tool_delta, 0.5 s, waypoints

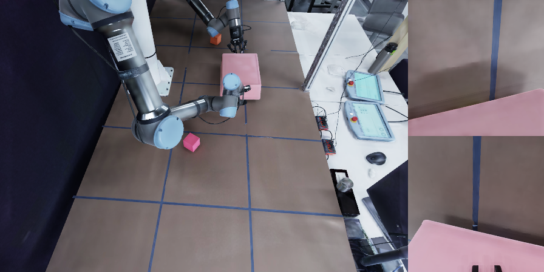R 206 922 959, 27 77 58, -95 31 5, 20. L 231 923 1294, 18 77 -62, 95 -30 -9, 20. Camera 1017, 0 82 58, 100 0 0

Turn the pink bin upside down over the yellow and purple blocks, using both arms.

R498503509500499500501 L497495510500499501499
